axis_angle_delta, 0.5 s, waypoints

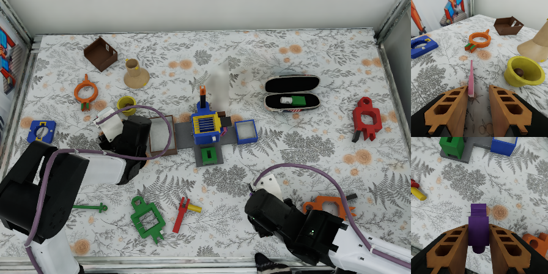R 175 -134 60, 46 18 -87, 37 -93 1, 28. L 411 266 17, 69 51 -51, 61 -79 2, 30. Camera 5 -2 845, 42 0 -91, -1 -100 -1

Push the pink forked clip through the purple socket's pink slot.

right position: -0.1 0.0 -0.1; rotation: -0.37 -0.76 0.54 0.4; gripper: 1.6
left position: -1.0 0.6 -0.3; rotation: 0.44 0.43 0.79 3.5; gripper: 0.0
